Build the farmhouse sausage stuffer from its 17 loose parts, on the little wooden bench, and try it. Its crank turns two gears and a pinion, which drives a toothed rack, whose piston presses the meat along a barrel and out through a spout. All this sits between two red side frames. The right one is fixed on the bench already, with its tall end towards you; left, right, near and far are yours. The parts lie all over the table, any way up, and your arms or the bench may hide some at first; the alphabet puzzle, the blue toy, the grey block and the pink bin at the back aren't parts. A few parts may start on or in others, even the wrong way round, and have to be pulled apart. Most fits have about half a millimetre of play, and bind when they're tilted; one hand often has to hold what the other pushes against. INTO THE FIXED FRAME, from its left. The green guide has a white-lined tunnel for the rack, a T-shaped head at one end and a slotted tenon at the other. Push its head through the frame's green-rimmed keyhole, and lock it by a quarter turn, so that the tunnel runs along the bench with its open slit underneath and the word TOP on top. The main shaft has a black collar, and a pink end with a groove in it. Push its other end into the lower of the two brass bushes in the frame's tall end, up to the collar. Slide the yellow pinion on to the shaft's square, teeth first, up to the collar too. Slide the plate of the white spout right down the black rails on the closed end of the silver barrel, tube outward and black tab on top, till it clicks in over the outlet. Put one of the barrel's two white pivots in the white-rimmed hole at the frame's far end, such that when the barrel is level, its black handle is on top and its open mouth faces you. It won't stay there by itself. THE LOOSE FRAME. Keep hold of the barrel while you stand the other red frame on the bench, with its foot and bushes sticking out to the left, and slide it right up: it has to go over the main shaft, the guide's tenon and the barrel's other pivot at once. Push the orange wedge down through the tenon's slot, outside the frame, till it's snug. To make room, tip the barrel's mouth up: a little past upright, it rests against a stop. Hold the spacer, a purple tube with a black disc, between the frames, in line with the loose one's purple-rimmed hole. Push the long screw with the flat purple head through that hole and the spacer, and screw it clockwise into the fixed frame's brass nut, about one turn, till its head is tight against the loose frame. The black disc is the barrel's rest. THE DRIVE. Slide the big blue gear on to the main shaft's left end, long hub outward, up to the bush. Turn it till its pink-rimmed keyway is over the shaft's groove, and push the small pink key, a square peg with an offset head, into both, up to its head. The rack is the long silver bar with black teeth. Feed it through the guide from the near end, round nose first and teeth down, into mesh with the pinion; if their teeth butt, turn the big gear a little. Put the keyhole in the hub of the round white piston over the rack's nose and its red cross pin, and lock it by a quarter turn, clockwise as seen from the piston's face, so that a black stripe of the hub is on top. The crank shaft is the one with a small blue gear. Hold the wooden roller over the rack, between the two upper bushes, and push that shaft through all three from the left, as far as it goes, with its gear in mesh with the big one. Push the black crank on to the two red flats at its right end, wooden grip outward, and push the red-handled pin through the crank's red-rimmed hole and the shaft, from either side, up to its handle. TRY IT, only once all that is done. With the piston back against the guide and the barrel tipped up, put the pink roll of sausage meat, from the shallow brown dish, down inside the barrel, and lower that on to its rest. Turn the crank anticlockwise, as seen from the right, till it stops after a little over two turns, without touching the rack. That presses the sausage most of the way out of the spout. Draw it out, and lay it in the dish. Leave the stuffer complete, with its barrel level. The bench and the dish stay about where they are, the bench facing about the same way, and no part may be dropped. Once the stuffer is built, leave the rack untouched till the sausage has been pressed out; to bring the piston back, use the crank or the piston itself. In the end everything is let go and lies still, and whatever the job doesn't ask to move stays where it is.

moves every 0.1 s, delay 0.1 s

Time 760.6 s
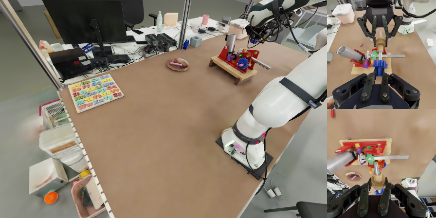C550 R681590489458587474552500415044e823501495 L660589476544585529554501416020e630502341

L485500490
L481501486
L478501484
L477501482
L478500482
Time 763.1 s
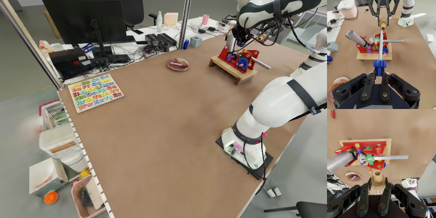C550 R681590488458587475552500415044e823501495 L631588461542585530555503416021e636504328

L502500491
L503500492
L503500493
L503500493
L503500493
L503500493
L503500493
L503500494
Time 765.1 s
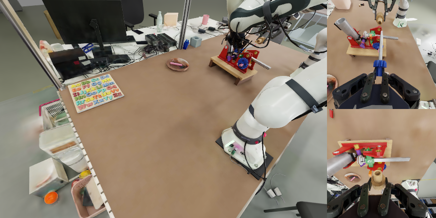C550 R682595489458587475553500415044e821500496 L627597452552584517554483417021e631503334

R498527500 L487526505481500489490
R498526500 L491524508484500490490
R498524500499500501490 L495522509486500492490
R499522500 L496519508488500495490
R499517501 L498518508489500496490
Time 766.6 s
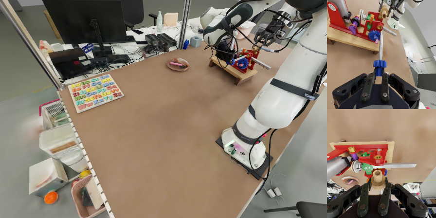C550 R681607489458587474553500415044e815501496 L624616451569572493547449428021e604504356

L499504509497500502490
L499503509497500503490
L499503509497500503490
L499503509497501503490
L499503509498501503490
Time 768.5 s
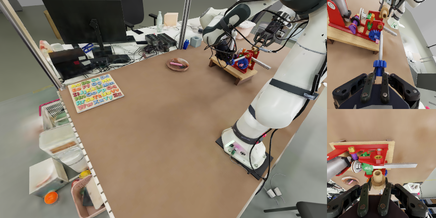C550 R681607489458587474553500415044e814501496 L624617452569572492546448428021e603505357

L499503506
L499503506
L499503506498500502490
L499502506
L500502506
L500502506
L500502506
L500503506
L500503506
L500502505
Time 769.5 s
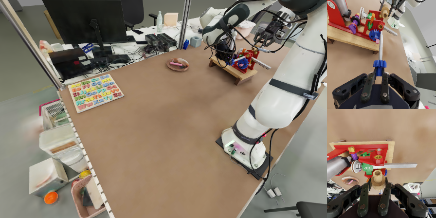C550 R681607489458587474553500415044e814501496 L624617452568573491546448428020e602505358

L499502505
L499502504
L499502504
L499502504
L499502504
L499502504
L500502504
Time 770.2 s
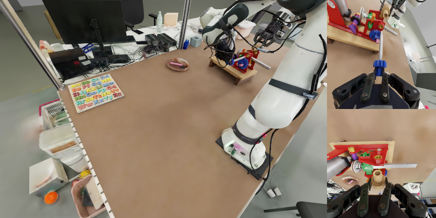C550 R681607489458587474553500415044e815501496 L624617452568573491547448429020e602505358

L500502503
L500502502
L500501502
hold
hold
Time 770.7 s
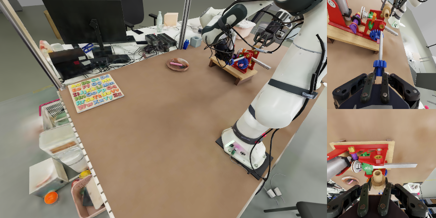C550 R681607489458587474553500415044e815501496 L624617453568573491547447429020e601506359

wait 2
R500501498497501505490
R499502497494501510490
R499504498494500511490
R501507501496500510490
R501508503499500507490
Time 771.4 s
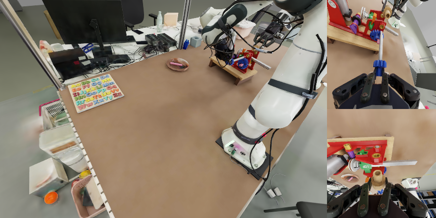C550 R680607488451581468552498415044e815501497 L624617454568573491547447429020e601506359

R501508503501500504490
R501508503502500502490
R500509503
R500510504502501501490
R499511504503501501490
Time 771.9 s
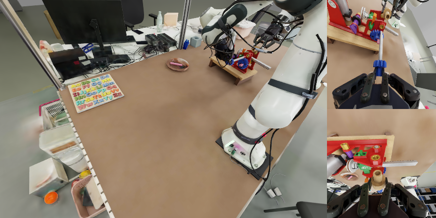C550 R681609487449579466553498415044e815501498 L624617454568573491547447429020e601506359

R499510504503501501490
R498509504503501501490
R498508505503501501490
R498508505503501501490
R498508505503501501490
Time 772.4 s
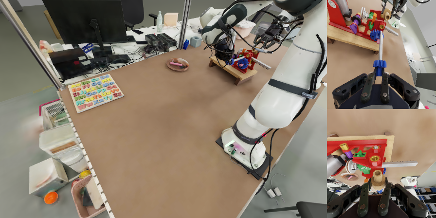C550 R681609487448578466553498415044e814501498 L624617454568573491547447429020e601506359

R498508505
R498508505
R498508505
R498507505
R498507503
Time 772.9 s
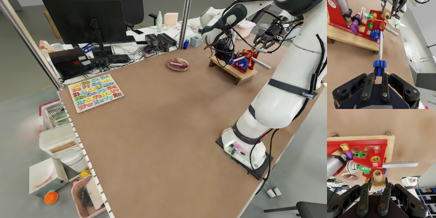C550 R681610488447578467552499415044e814501498 L624617454568573491547447429020e601506359

R498505502
R498503502
R498502502
R498501502
hold
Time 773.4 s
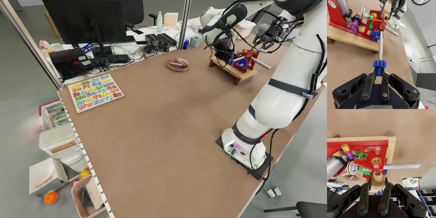C550 R681611488447579468552500415044e813501498 L624617454568573491547448429020e601506359

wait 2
R500501501
R501501502
R502500502
R504500502
R505500502
R506500502
R505500502501499498490
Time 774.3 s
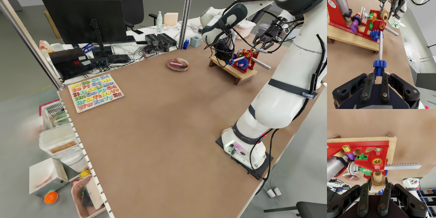C550 R681612489447579468552500414044e813501498 L624617454568573491547448429020e601506359

R504500502502499496490
R504501501503500494490
R504502501503501492490
R503503501503501492490
R503505501503501492490
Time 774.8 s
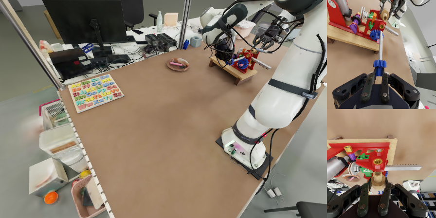C550 R681612489450582471553502415044e813501498 L624617453568573491547448429020e601506359

R502506501502501492490
R502507500502501491490
R502507500501501493490
R502507500500501494490
R501507500499501495490
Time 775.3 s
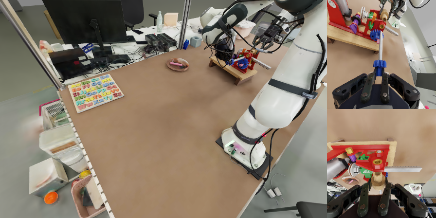C550 R681613489454585475553503415044e812501497 L624617453568573491547448429020e601506359

R501507500499501496490
R501505500499501496490
R501504500499501496490
R501502500499501497490
R501501500499501497490
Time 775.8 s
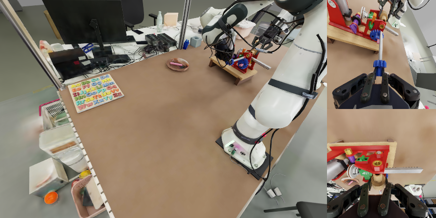C550 R681615489455586475553502415044e811501497 L624617453568573491547448429020e601506359

R501501500499501497490
R501501500499501497490
R501504500499501497490
R500507500499501497490
R500509500499500497490
R500510499
R500509499
R500508499
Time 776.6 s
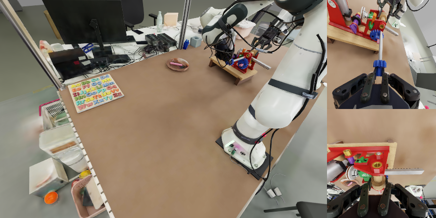C550 R681617489456586475552502415044e809501496 L624617453568573491547448429020e601506359

R500505499
R500503499
hold
hold
hold
hold
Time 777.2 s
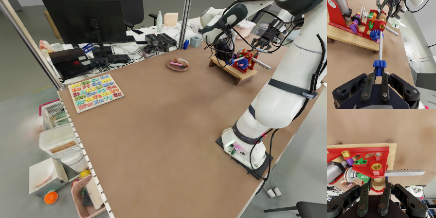C550 R681618489457587475552501414044e808501496 L624617453568573491547448429020e601506359

hold
hold
hold
hold
hold
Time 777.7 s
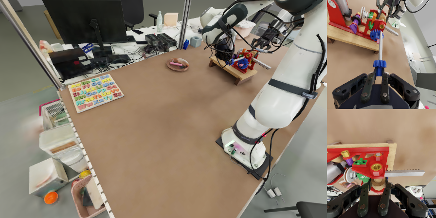C550 R681618489457587474552500415044e808501496 L624617453568573491547448429020e601506359

hold
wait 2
R499501499 L503500502
R499502499 L507500504
R499502499 L510500507501499499490
R499502499 L513500508
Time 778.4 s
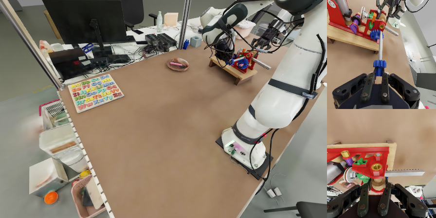C550 R681618489457587474552500415044e808501496 L625617454567573491547448429020e601506359

R499502499 L511500507
R499502499 L511500507
R499502499 L511500507
L509500507
L509500507
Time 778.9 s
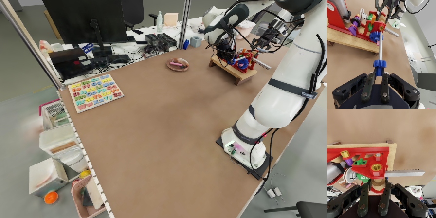C550 R681619489457587474552500415044e807501496 L627617455567574492547449428020e602506359

L509500508
L510500509
L511500510
L510500509499499497490
L508500508499499497490
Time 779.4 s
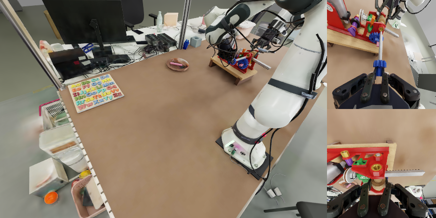C550 R681619489457587474553500415044e807501496 L629617456567574492547449428020e602506360

L506500508499499497490
L505499508499498497490
L505499508499498497490
L505499508499499497490
L504499508
L504500508
L504499508
L504499508
L504499508
L504499508
L504499508
L504499507
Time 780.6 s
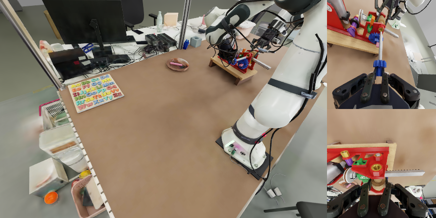C550 R681619489457587474553500415044e807501496 L630618456567574492547449428020e602506360

L503499506
L502499504
L502498503
L501498502
L501498501
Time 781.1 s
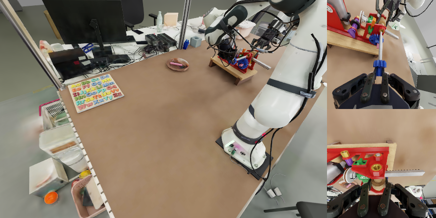C550 R681619489457587474553500415044e807501496 L631618458569572492547448429020e601507361

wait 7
L501499498
L501499497501499499490
L501500497
L500500497
L500501496
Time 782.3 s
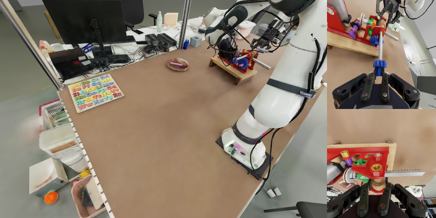C550 R681619489457587474553500415044e807501496 L632617458570571493547447429020e600507361

L501502497
L502502498
L504502498
L505502499
L506502500
L507502501
L509502502
L510502503
L512502504
L514502505
L515502506
L515502506
L515502506
L515502506
L515502506
L515502506
L515502506
L515502506
L515502506
L515502506
L515502506
L515502506
L515502506
L515502506
L513502504
L511503502
L509503500
L507503498
L507503498
L506503497
L505503496
L505503497
L505503497
L506503497
L506503497
L507503498
L508503498
L509503499
L510503500
L510503500
L510503500
L510503500
L510503500
L510503500
L510503500
L510503500
L510503500
L510503500
L510503500
L510502500
L510502500
L510502500
L507502499
L504502497
L502502496
L500502495
L497502493
L498502494
L498502495
L498502495
L498502495
L498502495
L498502495
L498501495
L497501496
L496500496
L495500497
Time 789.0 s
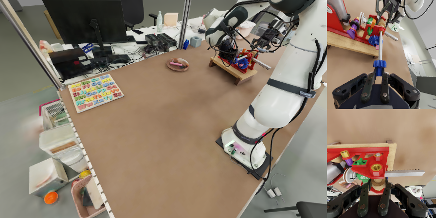C550 R681619489457587474553500415044e807501496 L632618458570571492546446430020e601507361

L495500497
L495500498
L495500498
L495500498
L495500498
L495500498
L495500498
L495500498
L496500498
L497500499
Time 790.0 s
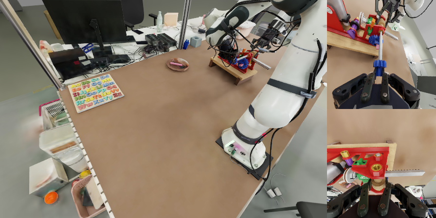C550 R681619489457587474553500415044e807501496 L632618457569572493547448429020e601506361

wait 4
L501500500
L502501501
L503501501
L504501501
L505501502
L506501503
L507500504
L508500504
L508500505
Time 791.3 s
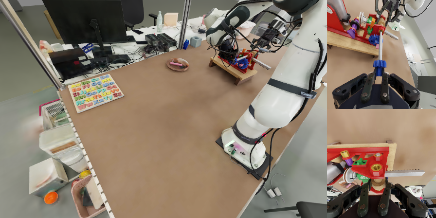C550 R681619489457587474553500415044e807501496 L632618457569572493547448429020e602506360

L508500505
L509500506
L509500506
L508500506
L507501506
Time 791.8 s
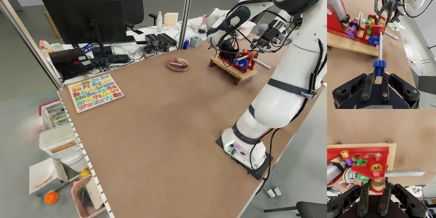C550 R681619489457587474553500415044e807501496 L633618457569572493547449428020e602506360

L507500505
L507500505
L507500505
L507500505
L507500505
L506500504
L505500503
L504500503
L503500503
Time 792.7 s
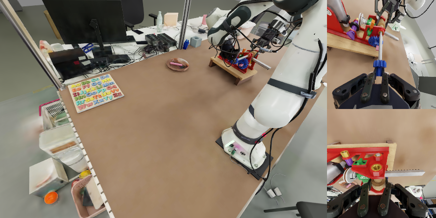C550 R681619489457587474553500415044e807501496 L634618458569572494547449428020e602506361

L502500502
L502500502
L502500502
L502500502
L502500502
L501500502
L501500502
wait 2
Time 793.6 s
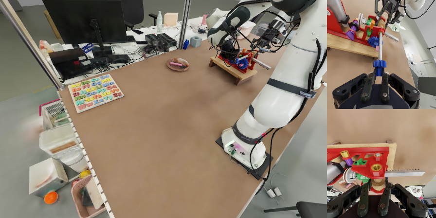C550 R681619489457587474553500415044e807501496 L635618459569572493547448429020e602507361

L498499500
L498499500
L497499500
L499499501499501501490
L500499502
L502499502
L502499503
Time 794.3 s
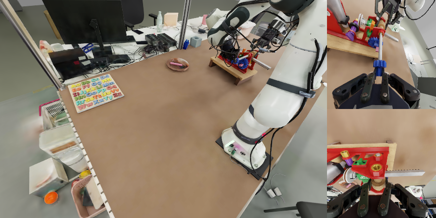C550 R681619489457587474553500415044e807501496 L636618459570571493547447429020e601507362

L501499503
L501500503
L501500503
L502501503
L502501503
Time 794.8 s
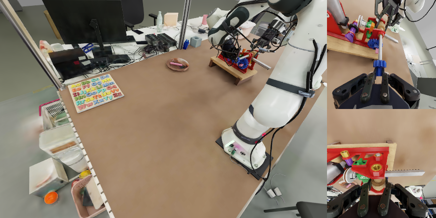C550 R681619489457587474553500415044e807501496 L637617460570571493547447429020e601507363

L503501503
L503502504
L504502504
L506502505
L507502506
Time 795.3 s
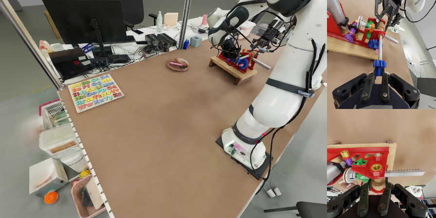C550 R681619489457587474553500415044e807501496 L638617461570571493547447429020e601507363

L507502505
L507502505
L507502505
L507502505
L507502505
L507502505
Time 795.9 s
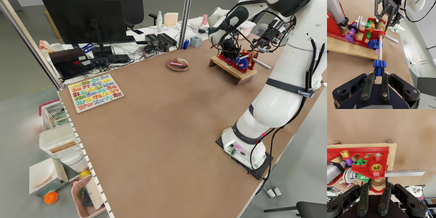C550 R681619489457587474552500415044e807501496 L638617461570571492546447429020e601508363

L507502504
L507502504
L507502504
L507502504
L507502504
L507502504
L507502504
L506503504501500499490
L505503503502500498490
L505503503
L505503503
L506503504
L508502505
L509502506
L511502507
L512501508
L512501508
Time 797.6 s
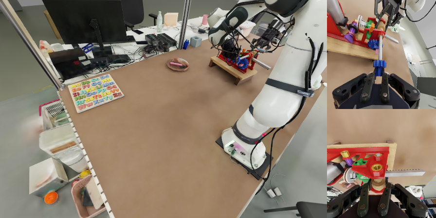C550 R681619489457587474552500415044e807501496 L639618462570571492546447429020e600508364

L511501508
L512501508
L512500508
L512500508
L511500508
L511500508
L511500507
L511500507
L511500507
L511500507
L511500507
L510500507
L510500507
L510500507
L510500507
L510500507
L510500507
L508500505500500500490
L507499504500500501490
L508499505497500499490
L509499506495500497490
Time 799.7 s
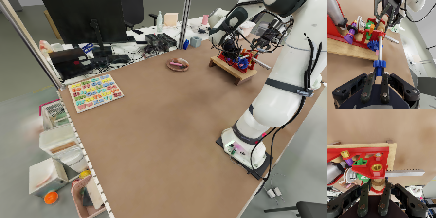C550 R681619489457587474552500415044e807501496 L640618462570571492546447429020e600508365

L510500506492501496490
L508500505491501494490
L507500505495501497490
L505501504500501500490
L507501505504501503490
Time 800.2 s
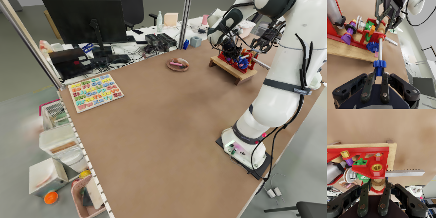C550 R681619489457587474552500415044e807501496 L642617464572568488544441432020e597510368

L509501506507500505490
L511501507509500506490
L512501508511500507490
L512501506507500504490
L514501506503499501490
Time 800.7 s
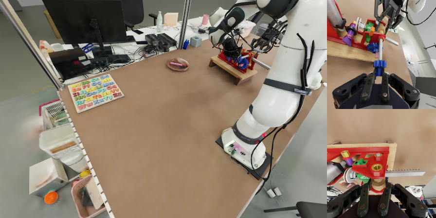C550 R681619489457587474553500415044e807501496 L643617465569571490545446429020e598510368

L512501505
L510501503
L509501503
L509501503
L509501503
L509501503
L508501503
L508501503
L508501503
L508501503
L508501503
L508501503
L508501503
L508501503
L511501504500499498490
L513501506500499497490
L517501508498499496490
L520501510496499495490
L523501512496499495490
L526501514496499494490
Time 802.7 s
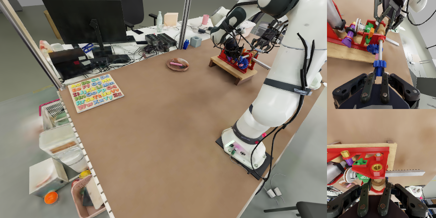C550 R681619489457587474553500415044e807501496 L644617466569572490546446430020e599510368

R500501498 L527501516498500496490
R500501498 L529501517
R500501498 L530500518502500499490
R500501498 L524501515504500500490
R500502498 L516501510504500501490
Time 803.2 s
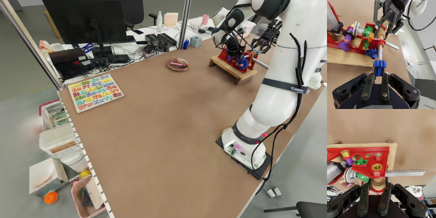C550 R681619489457586474553500415044e807501496 L650617469571570489545443431020e598512371

R500502498 L500500500500500500490
R500502498 L500500500
R500502498
R500501498
L500500500501501500490
R500500499 L502500502503501501490
L504500503505501503490
L505500504508501504490
L506500505508501505490
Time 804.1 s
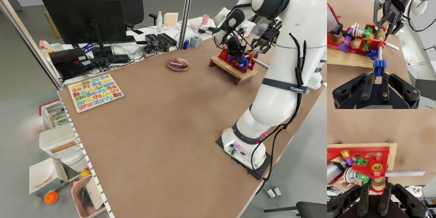C550 R681619489457587474553500415044e807501496 L651617470570570490545444430020e598512372

L505501504508501505490
L502501501504501503490
L499501499501501501490
L499501498498501499490
L500501499496501497490
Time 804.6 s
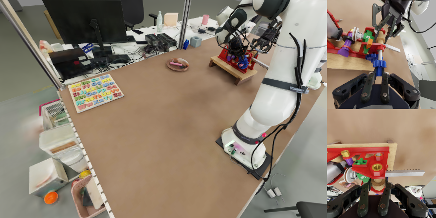C550 R681619489457587474553500415044e807501496 L654617472569572492546448428020e599512372

L502501500493501496490
L502501500491501495490
L503501501494501496490
L504501502497501498490
L505501503501501501490
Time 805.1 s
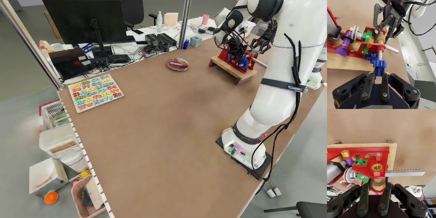C550 R681619489457587474553500415044e807501496 L655617472572568488544442431020e597514374

L506501504504501504490
L507501505506501505490
L508501505507501506490
L509501505505501504490
L506501503502501502490
